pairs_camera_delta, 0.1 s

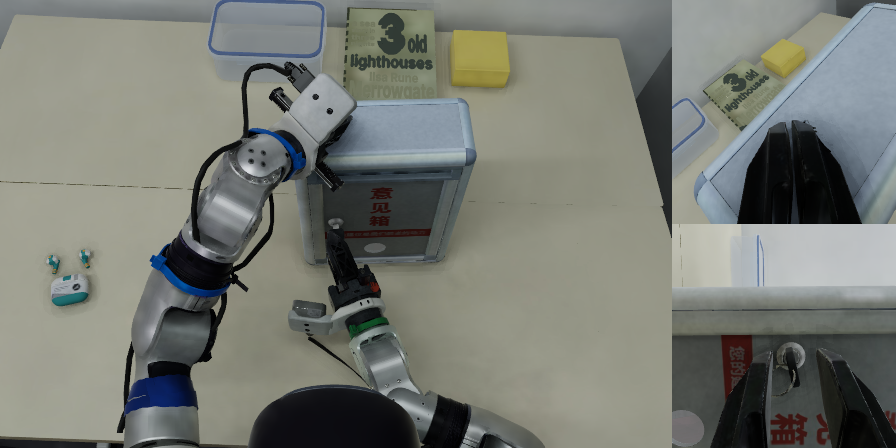R -3 26 814, -34 -82 46, -1 -48 -88, 22. L 9 -123 720, 56 -44 70, 68 73 -8, 0. Camera 870, 0 -48 -88

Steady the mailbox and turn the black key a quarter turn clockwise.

R: position x=+4 y=-9 z=+5 rotation rx=-0.3 ry=-0.1 rz=+0.3 | L: position x=-5 y=+15 z=+24 rotation rx=-5.0 ry=-1.5 rz=-0.3
